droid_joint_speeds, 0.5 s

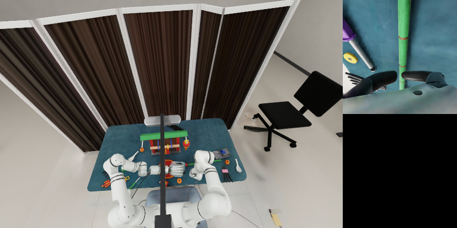R joints 81 -95 -19 -92 19 72 -66, 409 -298 55, -17 -46 -87, 97 5 -22, 7, tips 3 107 102, -9 114 133, -14 82 80, -29 82 69, -48 84 66. L joints -78 -76 -7 -104 95 32 48, 291 -61 183, 27 -5 -96, -15 -99 1, 74, tips -2 81 127, 12 144 140, 14 82 76, 29 81 63, 47 85 58. Camera -106 -20 1255, 69 -2 -73, -7 -100 -4

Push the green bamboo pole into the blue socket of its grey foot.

[0.00, -0.05, -0.02, 0.05, 0.02, 0.02, -0.04, 0.88, 0.000, 0.000, 0.000, 0.000, 0.000, 0.000, 0.000, 0.000, 0.000, 0.000, 0.000, 0.000, 0.000, 0.000, 0.000, 0.15, -0.04, -0.06, -0.05, -0.19, 0.06, -0.01, 0.70, 0.000, 0.000, 0.000, 0.000, 0.000, 0.000, 0.000, 0.000, 0.000, 0.000, 0.000, 0.000, 0.000, 0.000, 0.000]
